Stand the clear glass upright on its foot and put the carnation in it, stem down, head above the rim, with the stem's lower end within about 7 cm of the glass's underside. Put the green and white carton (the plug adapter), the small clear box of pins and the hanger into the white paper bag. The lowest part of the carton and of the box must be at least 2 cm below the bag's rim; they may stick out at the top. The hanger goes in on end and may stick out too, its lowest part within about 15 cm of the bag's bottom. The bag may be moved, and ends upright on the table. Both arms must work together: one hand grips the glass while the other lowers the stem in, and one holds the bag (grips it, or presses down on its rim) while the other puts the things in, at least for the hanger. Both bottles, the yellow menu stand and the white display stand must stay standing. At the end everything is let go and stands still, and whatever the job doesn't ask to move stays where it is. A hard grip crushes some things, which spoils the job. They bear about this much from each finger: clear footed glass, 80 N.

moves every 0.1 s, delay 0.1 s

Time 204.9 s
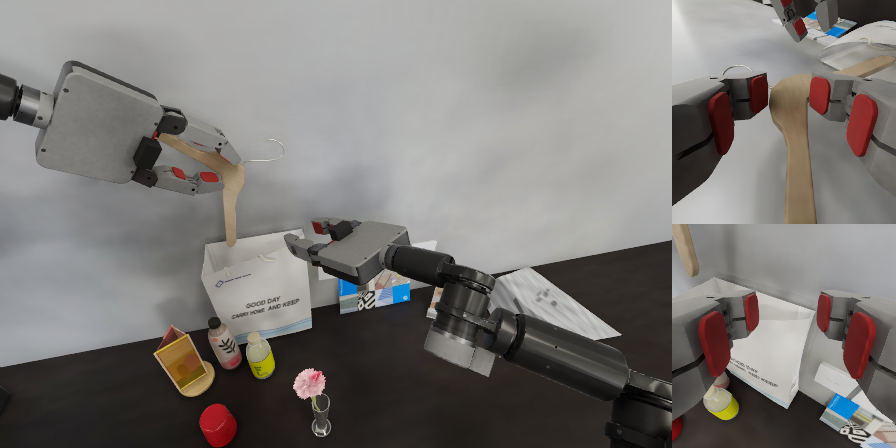C539 R480625396437537568573500568012e591602289 L447577388561559553439577483038e366556294 E500537

R489506505e482503495
R489505503499499501493
R492505504500499500489
R493504504
R493504503500499500500
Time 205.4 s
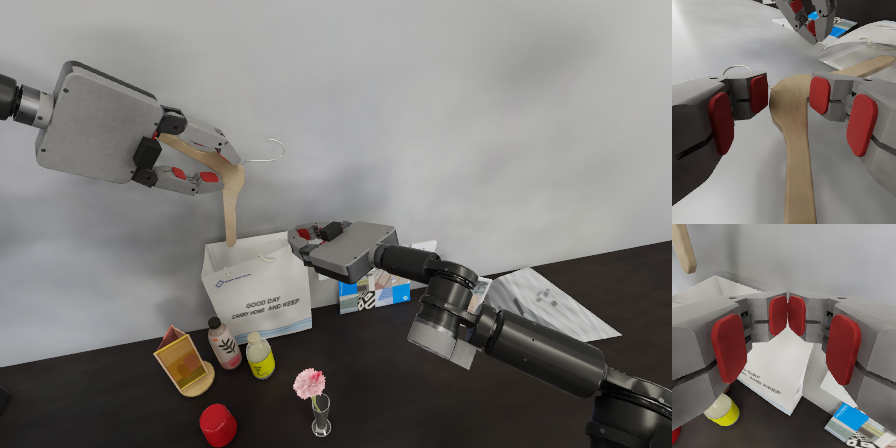C539 R475628398435538566572500570018e585601289 L447577388561559553439577483038e366556294 E500537

R493503503
R494502503500499500500
R495502502
R496503503
R496503502500499500500
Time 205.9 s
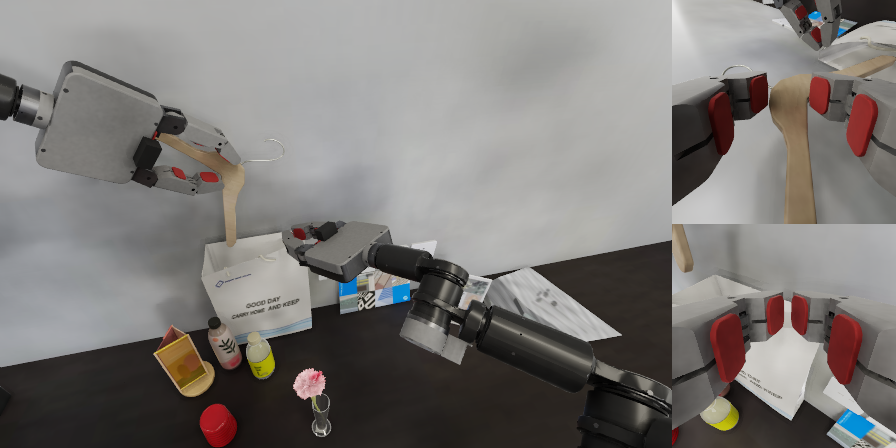C539 R472629400435537566571500571015e583599289 L447577388561559553439577483038e366556294 E500537

R496502502
R497501502
R496501501
R497502501500499500500
R498501501e501494504
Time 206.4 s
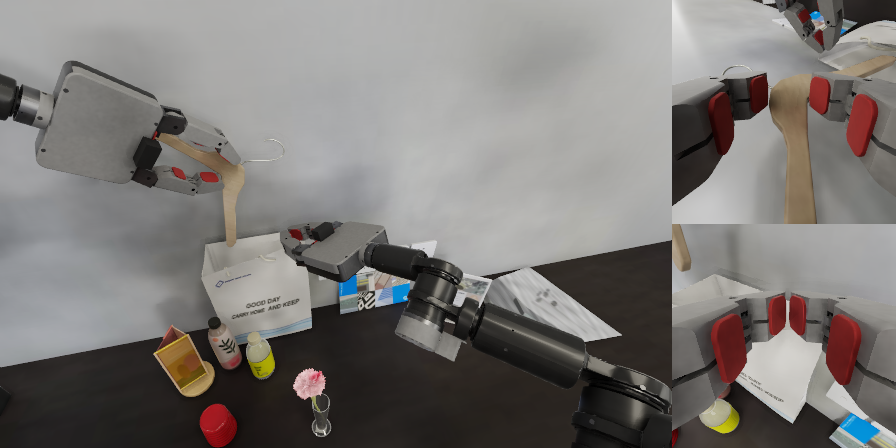C539 R471629401434537565570500572018e581597290 L447577388561559553439577483038e366556294 E500537

R498501502
R498502501
R498502501
R498501501
R498501501
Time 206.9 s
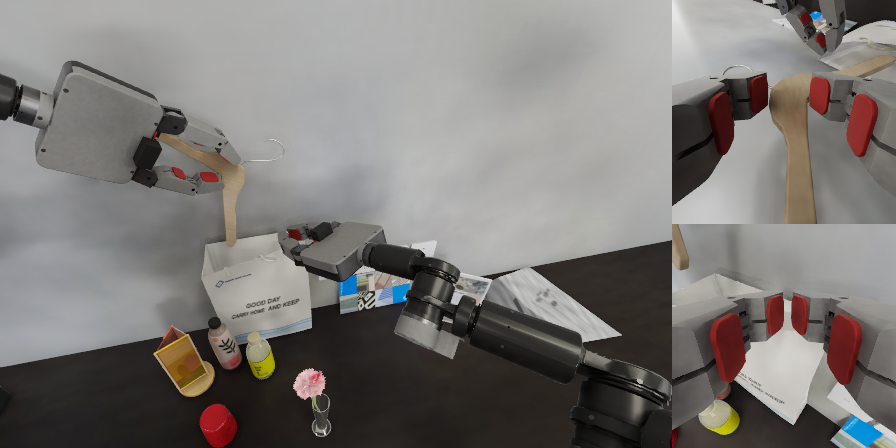C539 R470630401433537564570501572017e580595291 L447577388561559553439577483038e366556294 E500537

R498501501500499500500
R498501501
R498501501
R498501501
R498501501
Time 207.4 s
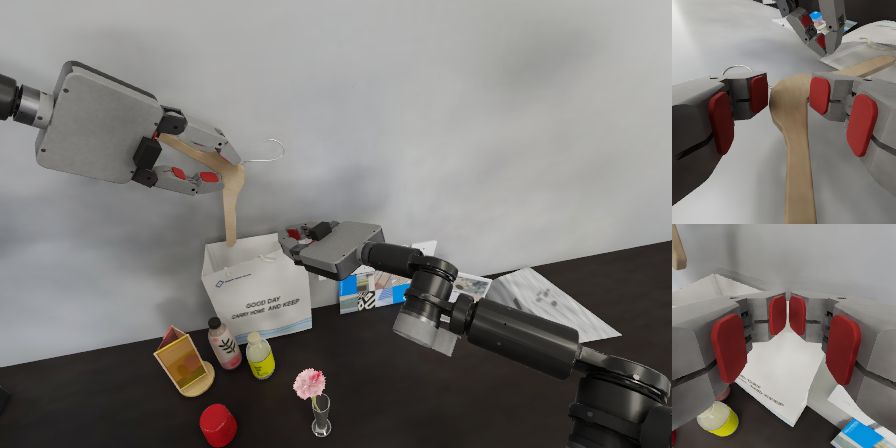C539 R469631402433537564569500572017e579594291 L447577388561559553439577483038e366556294 E500537

R498501501
hold
hold
hold
hold
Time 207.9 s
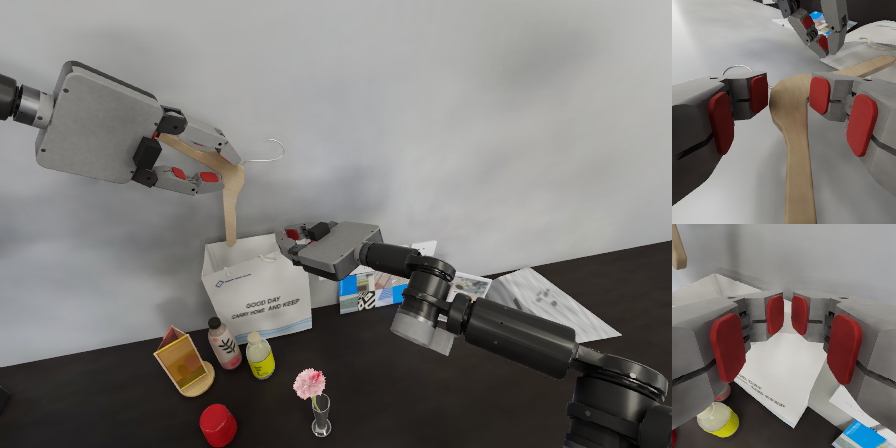C539 R468631402433537564569500572017e578594291 L447577388561559553439577483038e366556294 E500537

hold
hold
hold
R501501500501499499500
hold
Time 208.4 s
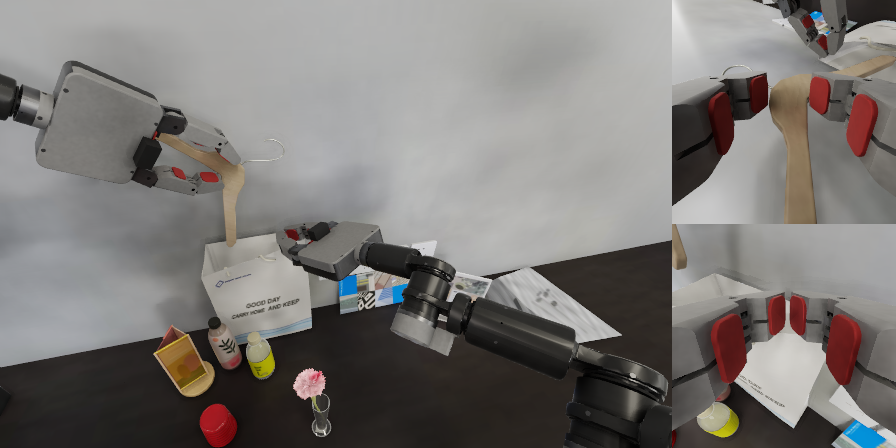C539 R468630402433537564569500573016e578594291 L447577388561559553439577483038e366556294 E500537

R501502501
R500502500
R500503500
R500502499
R500502499
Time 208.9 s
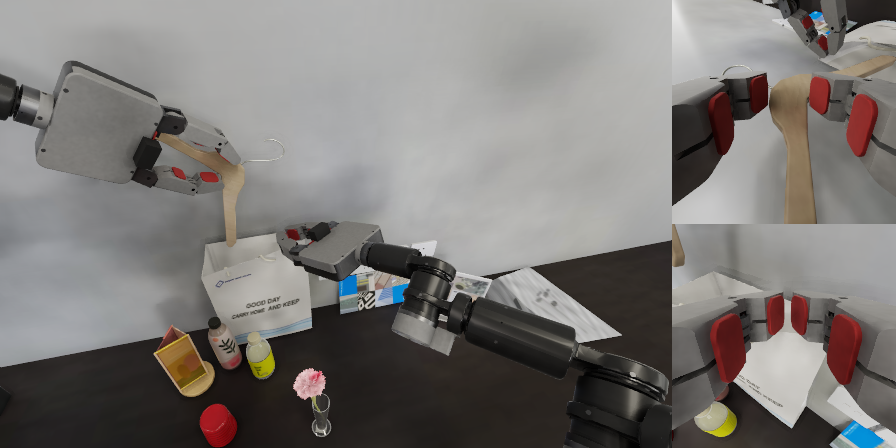C539 R468632402433537564569499573018e578594291 L447577388561559553439577483038e366556294 E500537

R500503500
R500503500
R500502500
R500502500
R500502500
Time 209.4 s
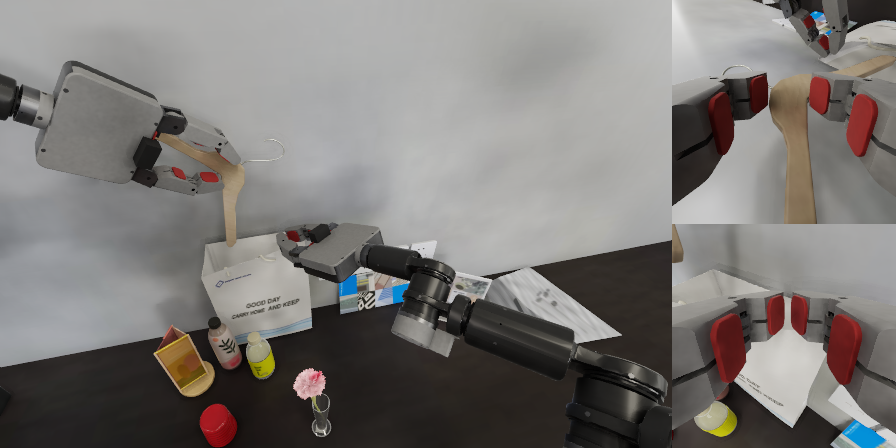C539 R468632402433537564569500573015e578594291 L447577388561559553439577483038e366556294 E500537

R500502500
R500502499
R500503500
R500503500
R500502499
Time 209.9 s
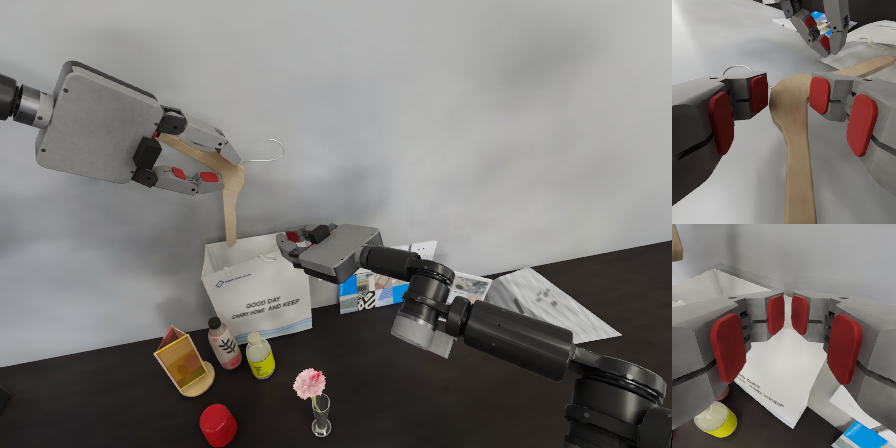C539 R468633402432537564569500573017e578594290 L447577388561559553439577483038e366556294 E500537

R500502500
R500502500
R500500500
hold
hold
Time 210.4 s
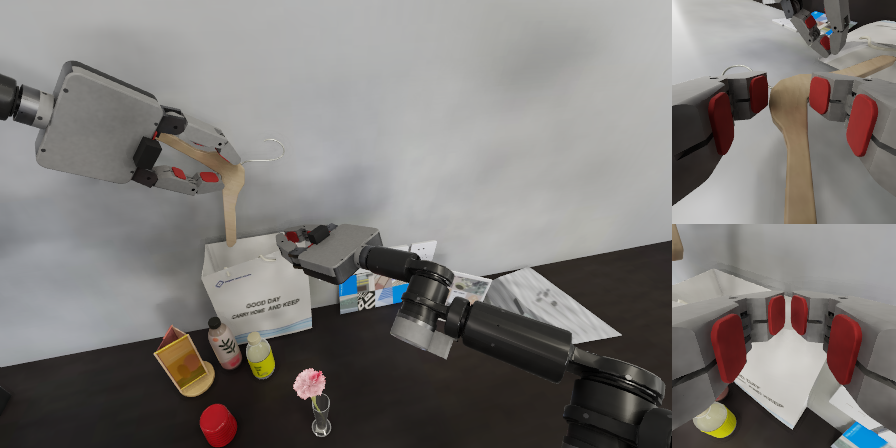C539 R468633402432537564568499573017e578594290 L447577388561559553439577483038e367556294 E500537

hold
L499502506
L499504511500500501500
L499505513
L500504513500500501500
R500501500 L499504513
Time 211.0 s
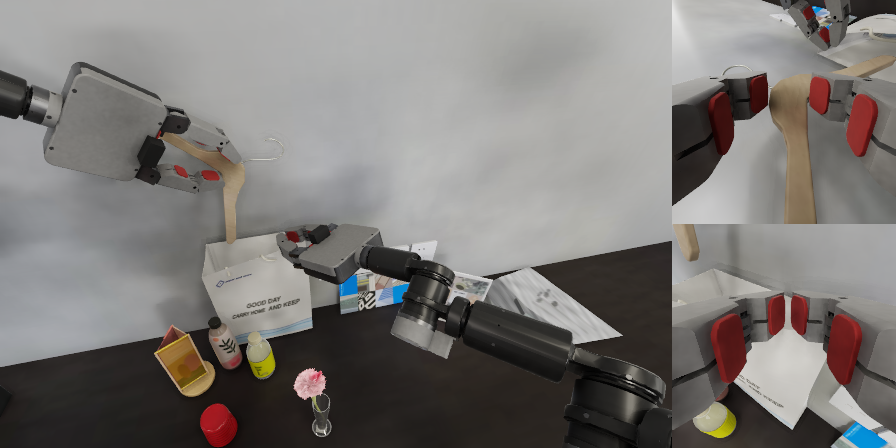C539 R468633402432537564568499573017e578594290 L446579394559561553437576483038e372557297 E500537

L502503512
L500504512
L501508506
L502512501
L500514501500500501500
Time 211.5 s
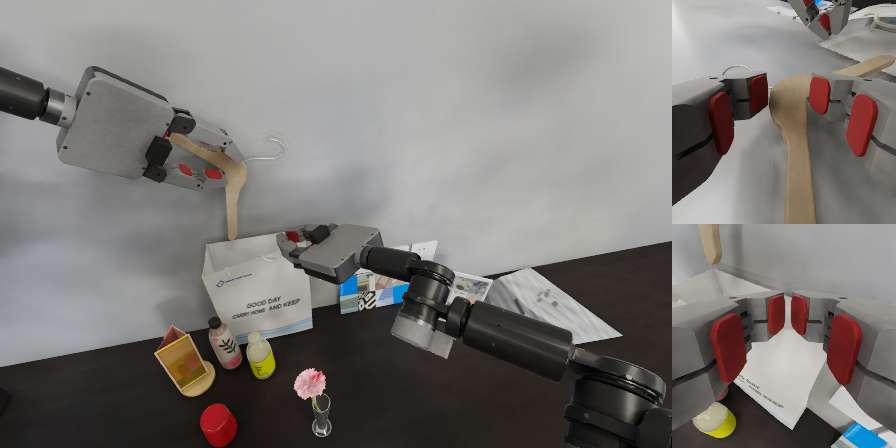C539 R468633402432537564568499573017e578594290 L446583398559561553437576484038e379561299 E500537

L500515500
L500515500
L500515500
L500512501
L500513501e504511500
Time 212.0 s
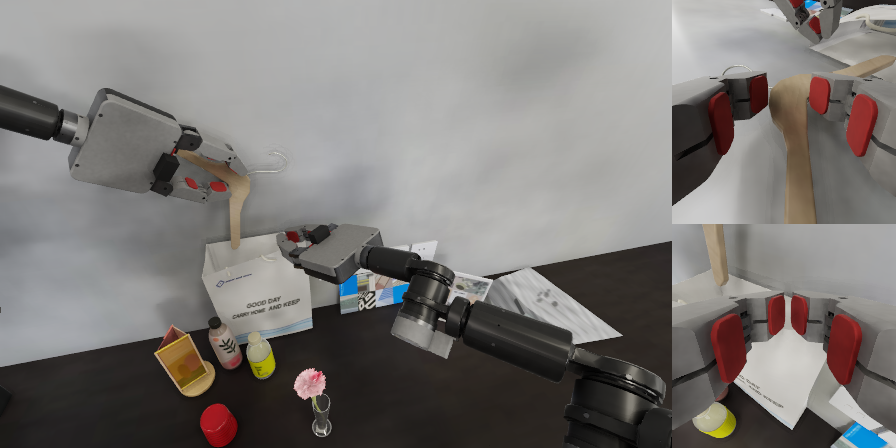C539 R468633402432537564568499573017e578594290 L446590398559561553436576484038e379567299 E500537

L500514500e505513500
L501515499
L501514500
L500515501
L500515501
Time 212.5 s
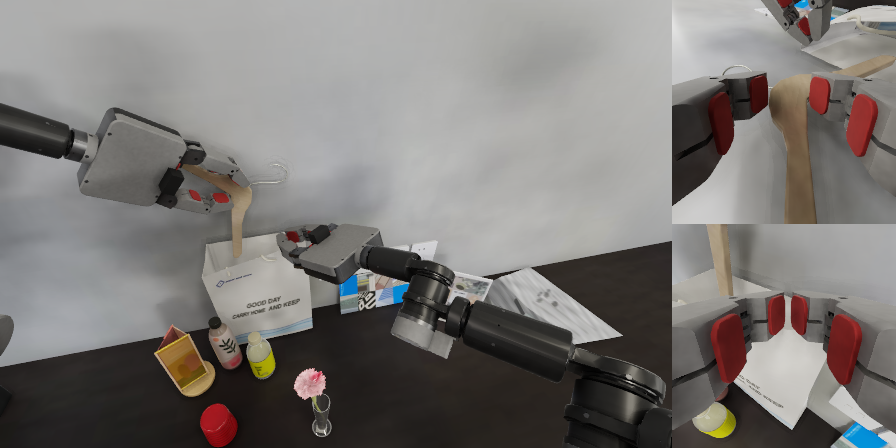C539 R468633403432537564568499573017e578594290 L446597398559561553437576484038e380573299 E500537

L500513500
R500501500 L499512500
L500514500500500501500
L500515500
L500515500
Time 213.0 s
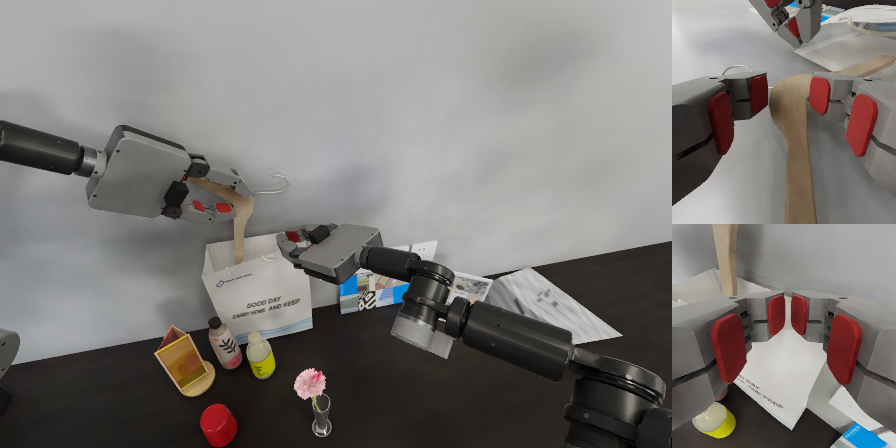C539 R468633403432537564568499573017e578594290 L446604399558561553436575483038e379578297 E500537

L500515500
L500514501
L500512501
L500513500
L500514500
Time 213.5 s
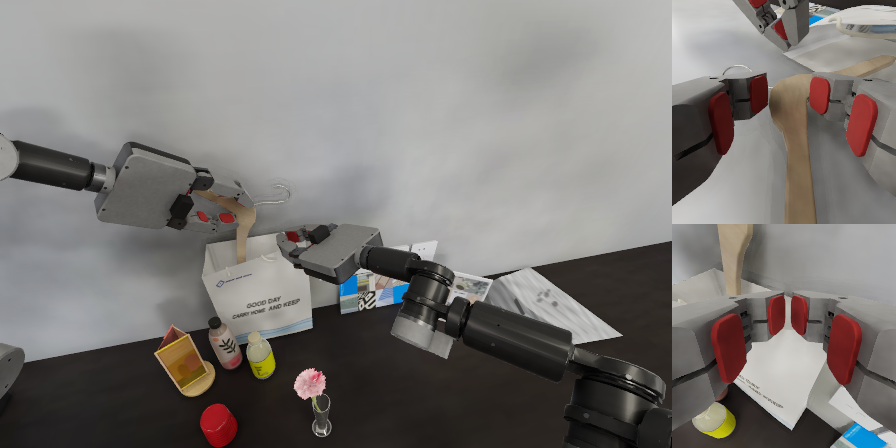C539 R468633403432537564568499573017e578594290 L446611399558561553436575484038e379583296 E500537

L500515500
L500515500
L500515500
L500515500499501501500
L500512500
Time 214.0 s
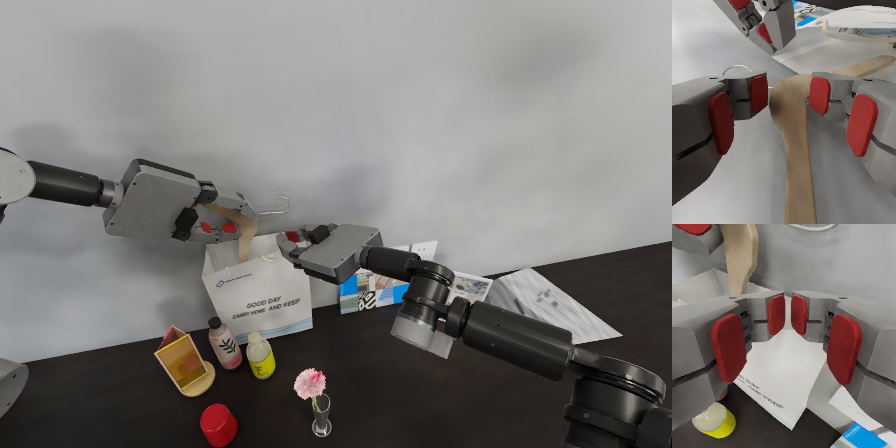C539 R468633403432537564568499573017e578594290 L446619399558562553436575483038e379587294 E500537

L500511501
L500514501
L500515500
L500515500
L500514500
